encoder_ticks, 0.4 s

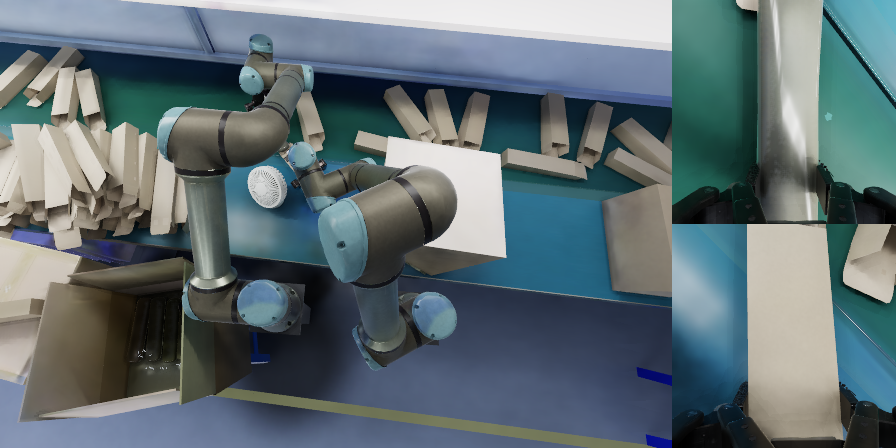R joints 119 -63 116 -159 -97 166, 475 157 26, 31 2 -95, 64 -74 19, 69. L joints 88 -42 65 -104 -79 -43, 732 384 28, -17 20 -97, -64 72 26, 47. Camera -40 34 972, 34 2 -94, 7 -100 1
3402,1326,3362,245,941,3942,69,3053,1574,2792,860,1144,1559,47

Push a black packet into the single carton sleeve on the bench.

3402,1326,3362,245,941,3942,68,3041,1554,2827,850,1137,1558,7
